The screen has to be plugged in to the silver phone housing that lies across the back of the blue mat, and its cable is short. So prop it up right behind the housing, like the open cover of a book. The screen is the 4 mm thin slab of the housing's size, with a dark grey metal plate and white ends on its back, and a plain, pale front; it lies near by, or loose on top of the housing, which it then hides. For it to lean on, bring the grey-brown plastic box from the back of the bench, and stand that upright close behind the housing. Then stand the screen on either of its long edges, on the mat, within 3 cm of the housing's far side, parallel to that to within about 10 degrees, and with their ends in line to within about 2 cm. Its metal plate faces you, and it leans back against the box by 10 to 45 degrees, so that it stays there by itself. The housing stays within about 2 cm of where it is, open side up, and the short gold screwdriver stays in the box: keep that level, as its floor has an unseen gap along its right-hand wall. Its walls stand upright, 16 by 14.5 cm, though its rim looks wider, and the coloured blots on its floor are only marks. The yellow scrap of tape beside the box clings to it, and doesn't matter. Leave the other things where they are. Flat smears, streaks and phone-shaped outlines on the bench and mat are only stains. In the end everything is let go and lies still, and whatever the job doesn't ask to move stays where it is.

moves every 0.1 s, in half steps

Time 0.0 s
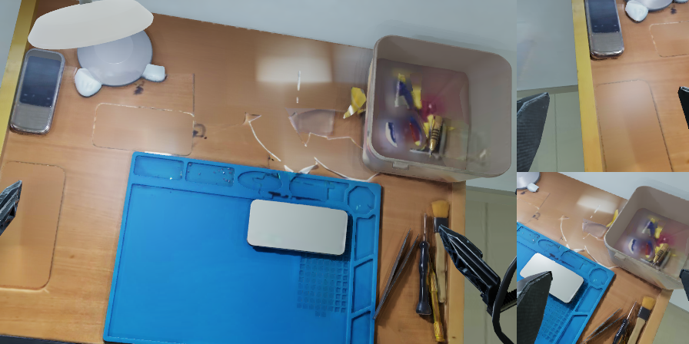C573 R568622276466559573592504540083e573618213 L448651288523563574597492476082e456639222

R504510507494490491460 L530502497500516502492
R505520513488478482460 L560504492500530502492
R506528519484470477472 L584504491501542504495
R506530519482470475491 L590500492503546503500
R507530521484470475500e524454515 L592500491501548504500e487498495
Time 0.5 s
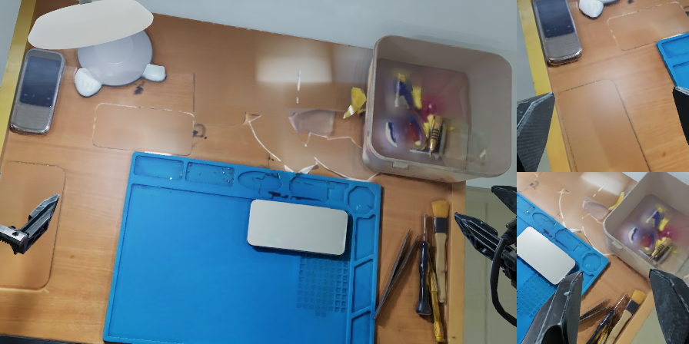C573 R569627279464571561584497554041e577613215 L460653286537564567589494455075e456640220

R507526521484468475500e523450519 L592502489501548504500e482496500
R503526522483468479500 L591502487501548504500
R503528522483468479500 L593504487500546502500
R505528521485468479500 L590502490503546503500
R508530519484468477500 L588504490501546504500
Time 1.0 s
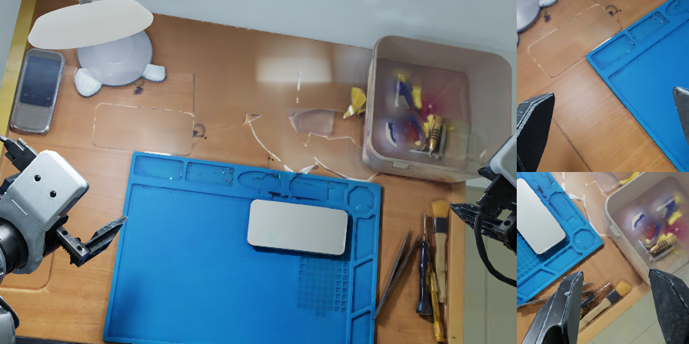C573 R570633284466584542568491573041e580604222 L479653284556565551569497428075e454639222

R511528520484470475500e505460538 L590504488501548504500
R513526520484470475500e502460543 L589506486499548504500
R510528518483470477500 L587508486499546504500e496488538
R506530517483470479500 L587508486499546504500e499486541
R514530515482470473500 L589508484498546502500
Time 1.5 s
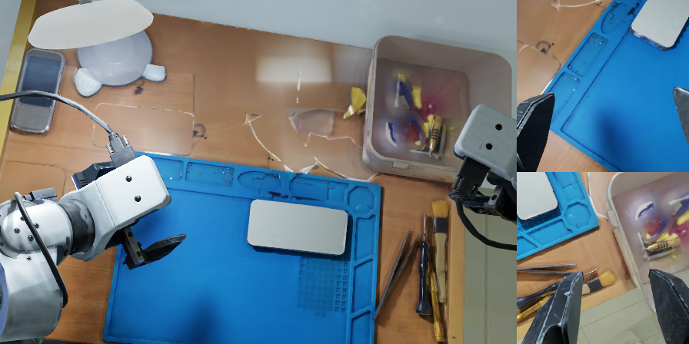C573 R572639288474594524547490588041e580598231 L498655282567568529541499409075e455637230

R514530517482470473500 L587508484498544502500
R514528517482470473500 L587506484498546502500
R516526517482472475500e480488548 L581506486499544504500
R515516511488482482500e487484532 L555504489498530502500
R512514508491484486500 L547504491498526500500
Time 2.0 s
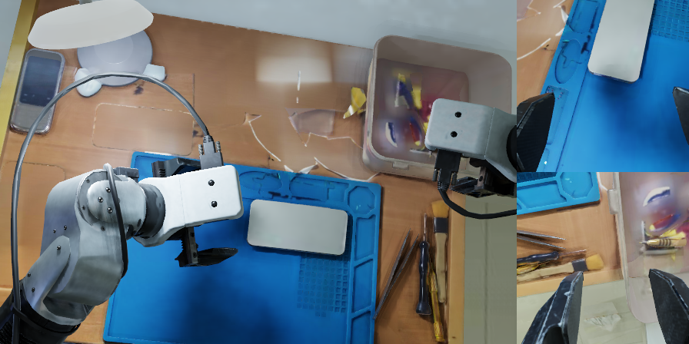C573 R574645291488599508527496596041e575597241 L513657280571570509513499401075e460634238

R506512509493486489500 L544500494500524500500
R504506518495484489500 L548498495500524500500e516480533
R506504515495486489500 L540498495500520500500e511482528
R505500513496490491500 L534498496500516500500
R503498514498492492500e490484519 L528496498500512498500
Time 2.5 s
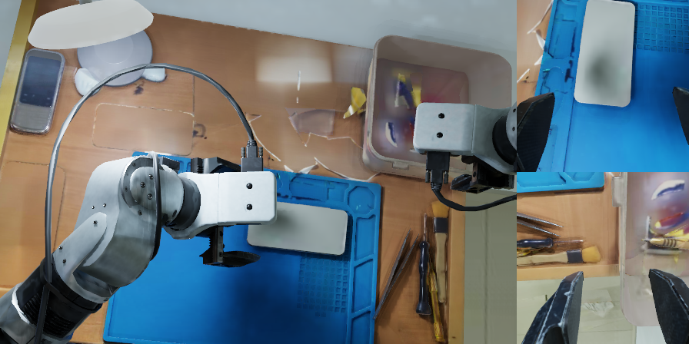C573 R575648293495600502517499598041e573598245 L521658278570571498499499400075e463631243

R501498512499494496500e491482516 L524494499500510498500
R500498510500494498500 L521492501502510498500
R500500508500496498500 L519492502502508498500
R497496513502496498500 L519492502502508498500
R497494515502494498500 L521492501502508498500
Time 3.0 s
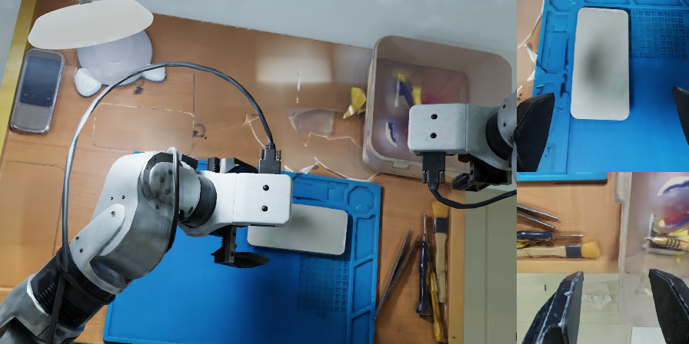C573 R576649293500600498512502599041e571596248 L524658278569572493492498400075e465630245

R499492515 L515490503502506498500
R498490511 L511490504
R496490511 L507488505
R494490512 L507488505
R498490511 L507488505
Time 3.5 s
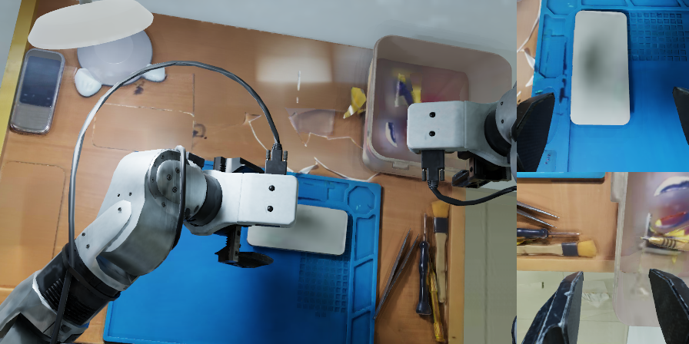C573 R576649294500600498511502599041e571596248 L525658278569572492490498401075e466629246

R498492509 L507488505
R497494507 L505490503
R497496503 L501494504
L500496502
hold
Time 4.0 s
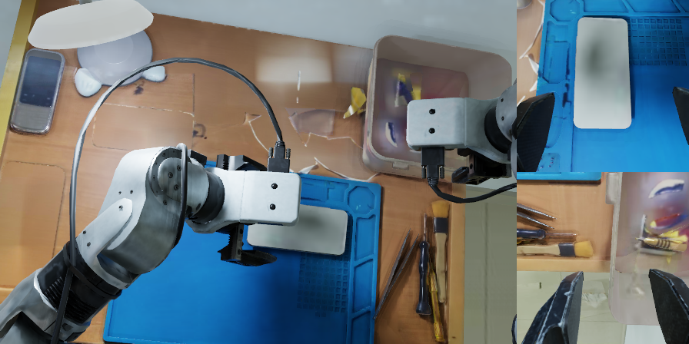C573 R575648295500600499510501599041e570596249 L526657278570571492490499401075e466629246

hold
hold
L502504502500500500460
L504510501500500500460
L504514501500500500471
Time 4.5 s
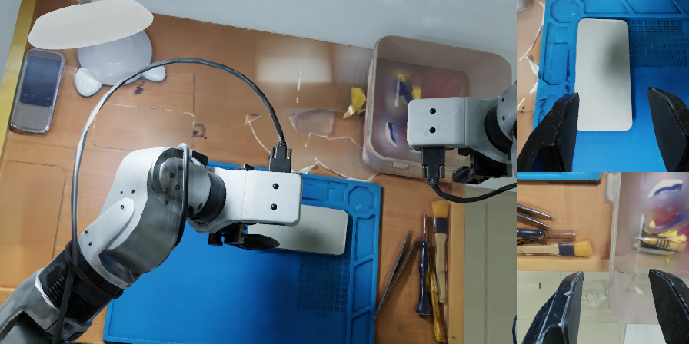C573 R575648295500600499510501599041e571596249 L527658278570571492489499401039e467629246

L502518502500500500491
L502520502
L504520499
L504520499
L504520499
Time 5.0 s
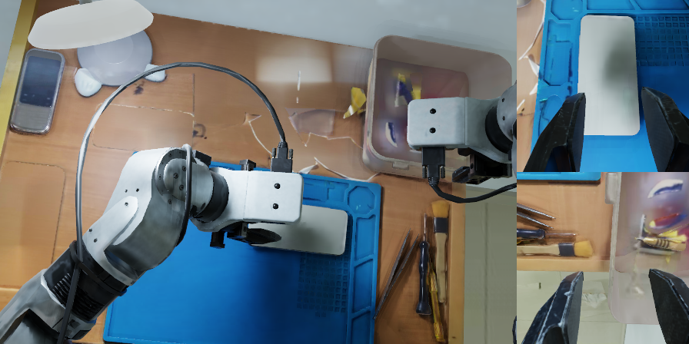C573 R575648295500600499510501599041e571596249 L527660279570571492489500401034e467629246

L502520500
L503520497
L503522497
L503520497
L503522497
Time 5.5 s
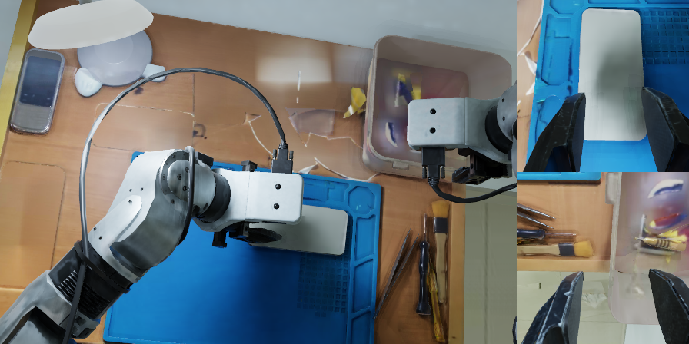C573 R575648295500600499510501599041e571596249 L528664280570571493490500401034e468629246

L505522497
L505520497
L503520497
L502520498
L502516498
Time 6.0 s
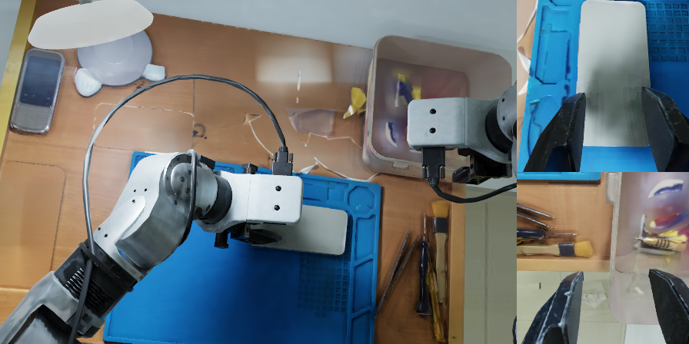C573 R575648295500600499510501599041e571596249 L529667280570571492490499400034e469629246

L502516498
L502516498
L501518496
L501518496
L501518496
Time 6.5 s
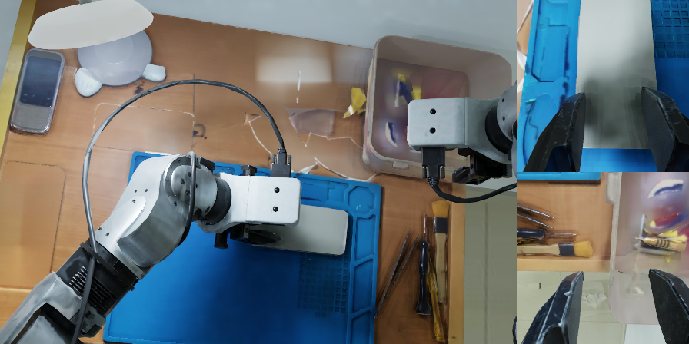C573 R575648295500600499510501599041e571596249 L529669280571570493490500401034e470629246

L501518496
L500500500500500500500
L500500500500500500500
hold
hold
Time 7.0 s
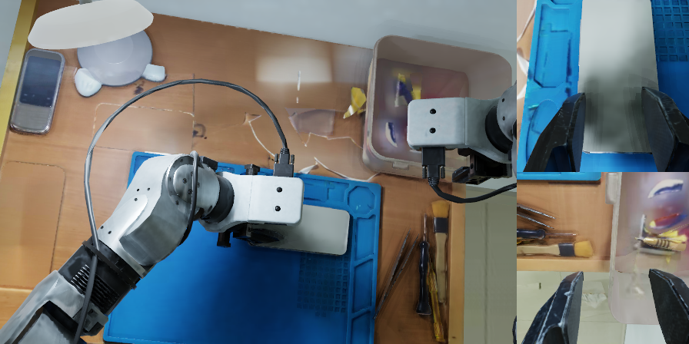C573 R575648295500600499510501599041e570596249 L530669280571570493489501401034e470629246

hold
R500516500 L497502495497500503540
R500530500 L494502491495500505540
R500542500 L496500491497500505528
R500544500500502500500 L497502495498500502508
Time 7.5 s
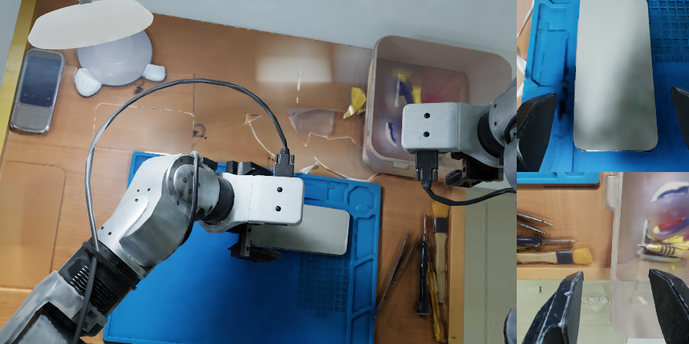C573 R575653295499600499512501599041e570598249 L530669280571570492490499401073e470629246

R502530498 L497504497
R504526499 L498506498
R502524500 L498508498
R502526498 L498510498
R503522497 L498508498
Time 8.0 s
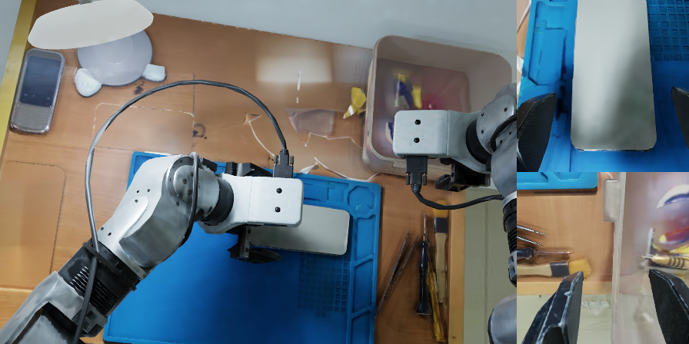C573 R575658295498600500513500599041e568600250 L530669280571570492490499401073e470629246

R502520498 L500506498
R502518498 L500504498
R502518498 L500504498
R502520498
R503516497
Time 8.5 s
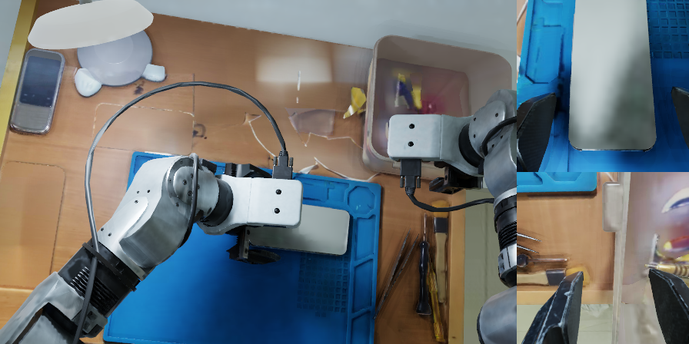C573 R575661295498600500513500599041e567602250 L529670279570571491489499401073e470629246

R503508497
R502504498
hold
hold
R503502497
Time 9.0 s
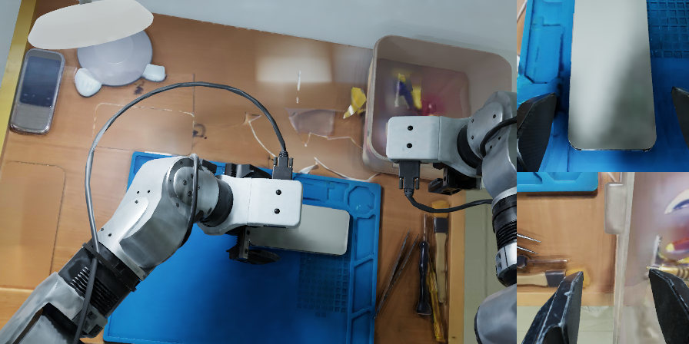C573 R575662295498600500512500599041e567602251 L529670279570571491489499401073e470629246

hold
hold
hold
hold
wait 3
R498500500500500500460 L500498500500500500460
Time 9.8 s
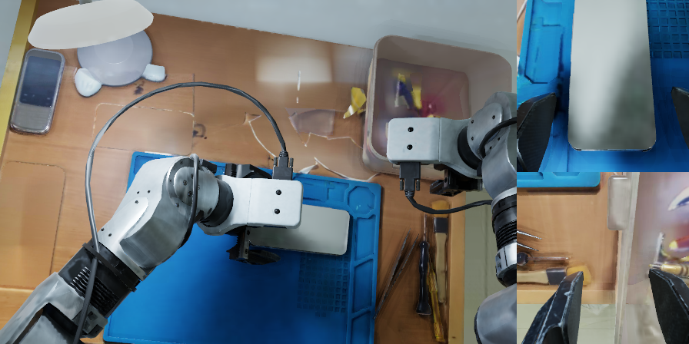C573 R575662294499600499512501599034e567602251 L529670279570571491489499401067e470629246

R498500500500500500460 L500498500500500500460
R498500500500500500473 L500500500500500500460
R498500500498500500493 L500500500500500500460
L500498500500500500460
L500498500500500500460
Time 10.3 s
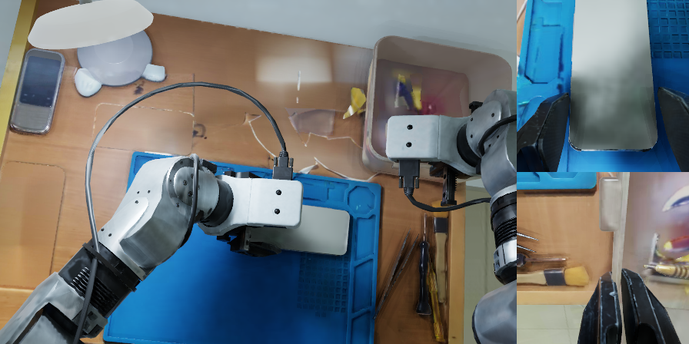C573 R575662295499600500513500599003e566602251 L529670279570571491489499401055e470629246

hold
R500490498500500498498 L500488500
R500478498501500496498 L500476500
R492470500 L492468500498500500490
R483464506505500497498 L481468498496498501490
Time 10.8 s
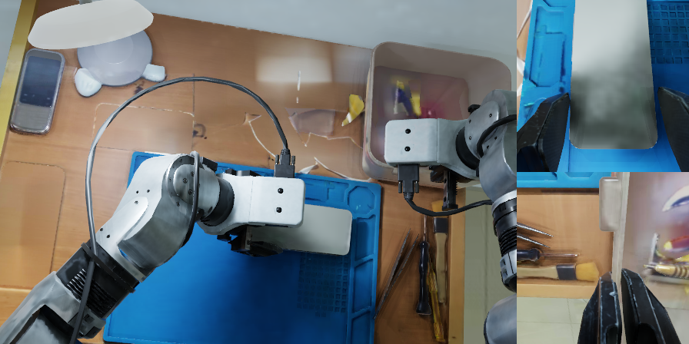C573 R574660293502600496511504599003e568602250 L529667279570571491489498401055e469629246

R466470514510500498498 L462470496490496500490
R451476519510500498498 L449470493485494499490
R433482520510502500498 L439472491480494501490
R422484520508502500498 L434472488477494499490
R417482523510500500498 L436472488477492499490
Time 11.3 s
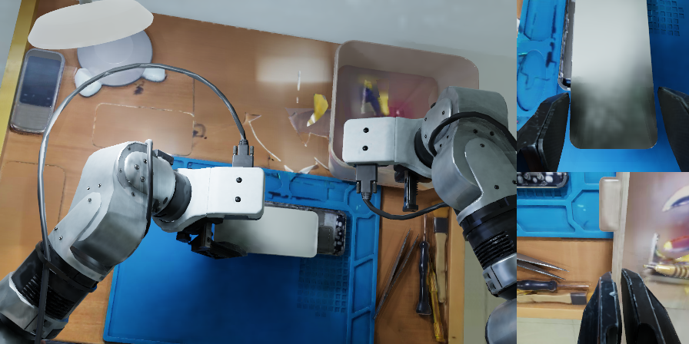C573 R563659292502600496511504599003e568602249 L518662277569571486493487401055e462630245

R416482525510500500498 L438472488479492497490
R440482524512500499497e481488523 L455478492485494497490e454488504
R440482524512500499498e479488523 L455478492485494497490e452482505
R434484523511502502498 L450480489481494498490
R437488521509502504498 L461480490485496497490
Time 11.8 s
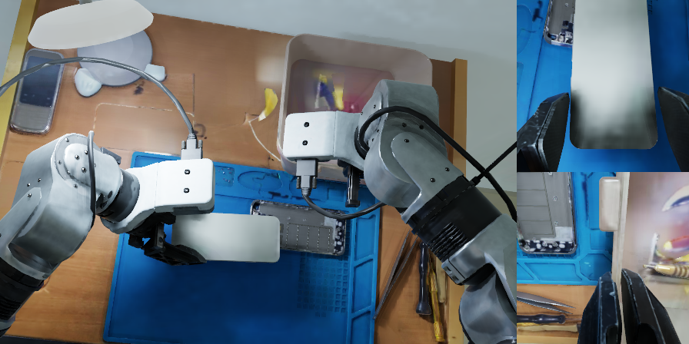C573 R548658293503600496511503599003e563602254 L506659274569569479497474403055e452628245

R431486522509500504497 L453476492483496498490
R430482524511502502497 L441476493481492498490
R446482525511500502497 L452480497485492497490e453474501
R454482525513500501497 L454478496485492497490e453468501
R463482525512502499497 L453478492483494498490
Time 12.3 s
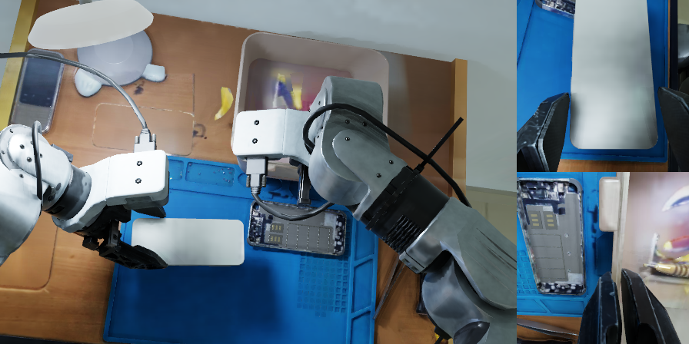C573 R534659293500600495511505599003e556604258 L494655272569567473501462408055e443623245

R461482525513500501497e475482518 L459482493485496497490
R469486526511498502497e479482517 L462480496489496496490
R481490523509502502497 L465482500491494496490
R484494518506502501497 L462482505491492498490e467470499
R482490521509500502497 L470484503491492498490e469466501
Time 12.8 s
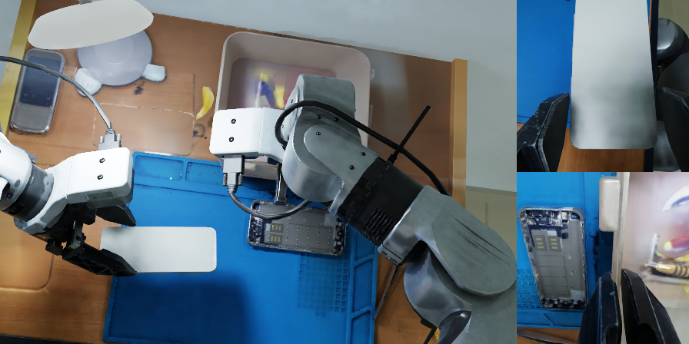C573 R529660293501600495511505599003e552603260 L487653270570564469503454411055e438620243

R485486524511500502497 L478490503494494499490
R489490523509500502497 L488492501495496497490
R489494523509500502497 L483490508498496498490
R490498521507498503497 L479488509498494498490
R491498516 L481488508498494498490e482472502
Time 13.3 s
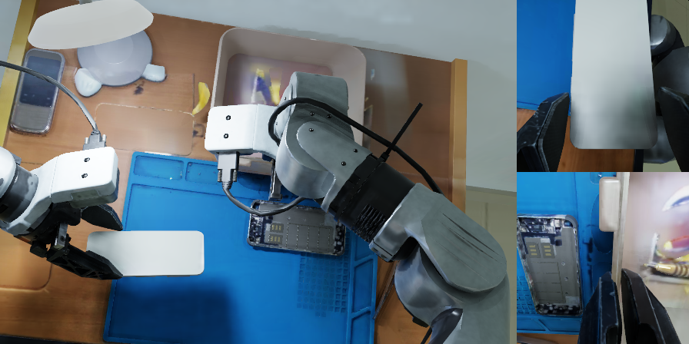C573 R528660295501600496511504599003e550603261 L485652269570563466503450413055e435617243

R493500514502498502498 L486490509500494498490e482470504
R494504512 L492492508
R494502510 L499496506
R495502505 L494494512
R495500503 L492492512
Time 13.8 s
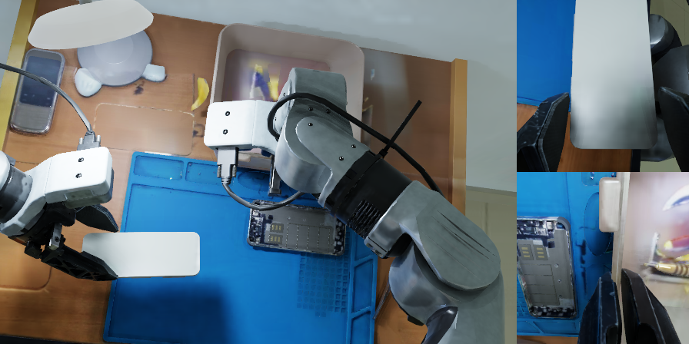C573 R528661296501600497510503599003e549604261 L483652268570563466504449414055e433614244

R495500503 L494492512
R495500503 L498492509
R495500503 L499496506
R495500503
R495500503
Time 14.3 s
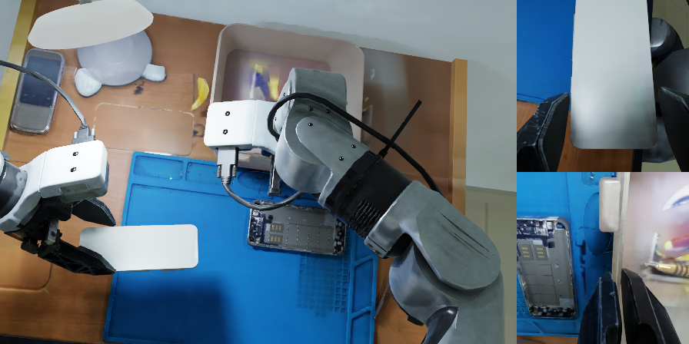C573 R528661296501600497510503599003e549604261 L483651270571562468505450413055e433613244

R495500503
R495500503
R495498503500500502534
R495496503500500502534
R495478503500500502526
R495460503502500502507
R492444500507498505500 Le495484505
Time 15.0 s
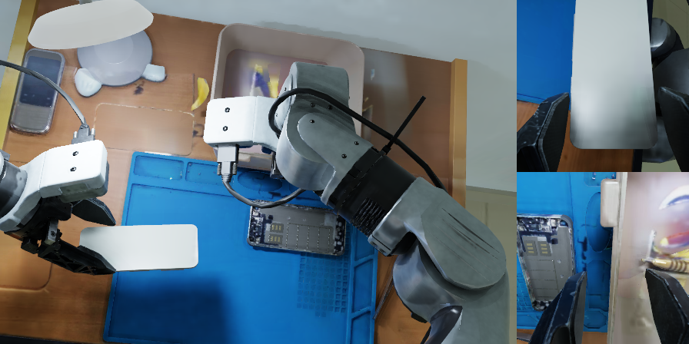C573 R528657296501600497510503599037e551602261 L483651270571562468505451413055e433613244

R490442494510496508500 Le493482506
R483452481518490514500 L499504496
R474462475527486520500 L501506494
R470474468535484527500
R465476465539482528500e558516456
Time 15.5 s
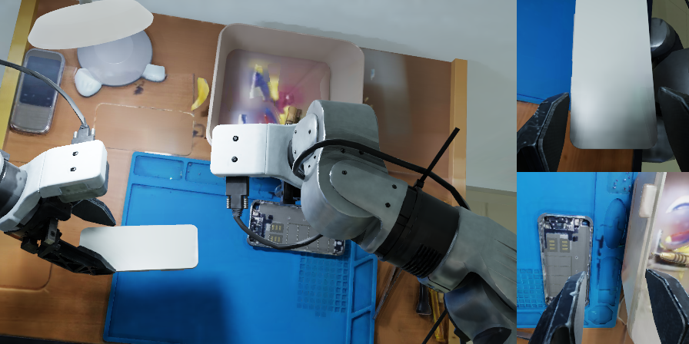C573 R526651289490599510503490599037e561602255 L483651270571562468504450413055e432611245

R466474467542482529500e552518451 L502498500490496502490
R465474465542480529500 L506494501482494502490
R465476465542480529500 L508492500474492502490e512484524
R466470469544480529500 L508492498471492500490e514484524
R467468471546480531500 L507494496471492500490
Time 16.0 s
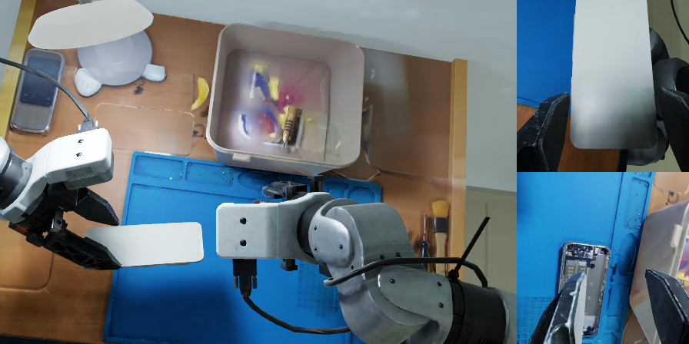C573 R522650280471591529496469595037e571606244 L484650270572559463508441420055e434609248

R469468470546482531500 L507496496472492502490
R467468471548480530500 L512494499478494501490
R467466471547480528500 L516496500482494502490
R474470483533486519500 L510498500490496500490
R472474484531486520500 L517498502
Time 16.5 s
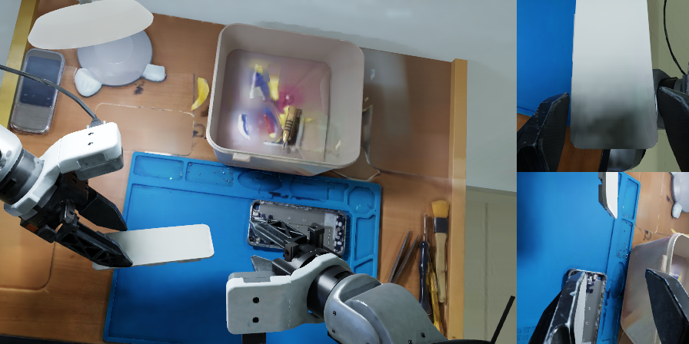C573 R517647272450573548494442581037e578607227 L487649270573554458512429430055e438609251

R474482483529488518500 L519498504e509488514
R479490480522488515500 L519498504e509486514
R477494491517490511500 L516498500
R479502497512494508500e493520487 L515502501
R481506498508496506500e491526488 L515500503
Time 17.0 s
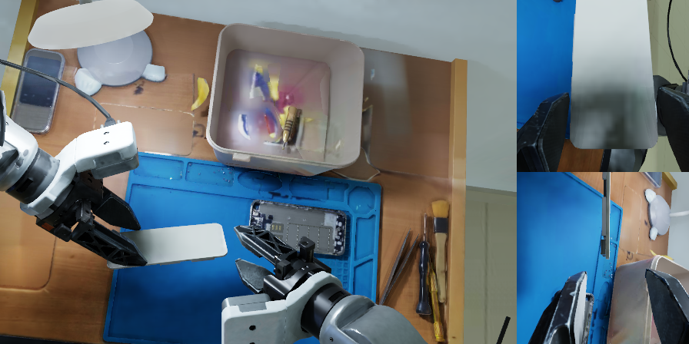C573 R513646270442561553495432573037e578608223 L490649270573553458512429431055e439608252

R485506497505496505500 L513498503
R490506500 L511498504
R488506503 L509498502
R486506503 L509498504
R490504500 L507496503
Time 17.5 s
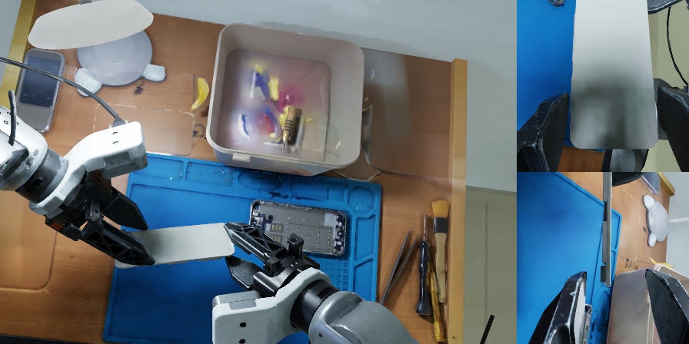C573 R511648271440560554494430571037e577612223 L492650270573554458512429431055e440608253

R495502497 L507496503
R497500497 L503496503e501488506
R497498497 L502496502e501488506
R497498497
R497498497
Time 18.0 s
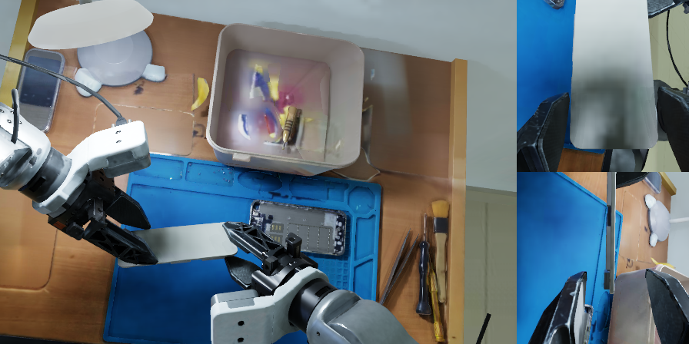C573 R511648271440560554494430572037e577612223 L493650270573554458512429431055e440607254

R497498497
R497496497
R497498497
hold
hold
